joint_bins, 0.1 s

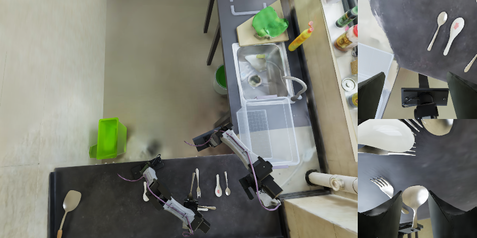R joints 26 114 88 -69 0 59, 288 -57 54, -7 -5 -100, -54 -84 8, 36. L joints 12 86 110 -87 5 9, 278 280 296, 47 0 -88, 3 -100 1, 87. Camera -5 -1 1348, -16 7 -99, 41 91 0

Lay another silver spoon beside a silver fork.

132 131 130 128 129 121 0 128 128 128 128 128 128 255
